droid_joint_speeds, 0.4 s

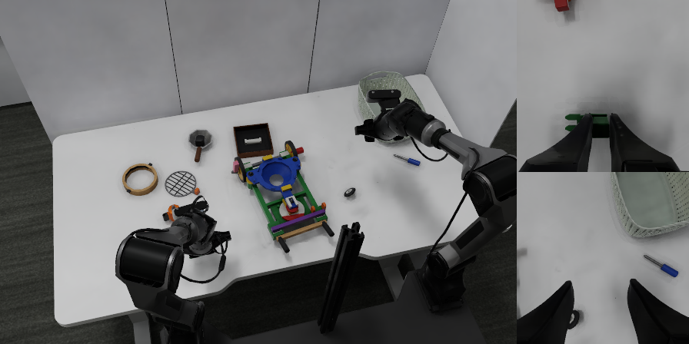R joints 17 83 -59 -19 42 35, 356 -251 187, 51 -7 -86, -13 -99 0, 46. L joints -24 75 -22 18 28 -45, 192 237 55, 25 1 -97, 7 -100 0, 13. Camera -433 230 1231, 57 -12 -81, -21 -98 0

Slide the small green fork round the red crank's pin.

[0.22, 0.30, -0.27, 0.04, 0.12, 0.01, 0.54, -0.03, -0.31, -0.26, -0.21, 0.55, 0.23, 1.00]
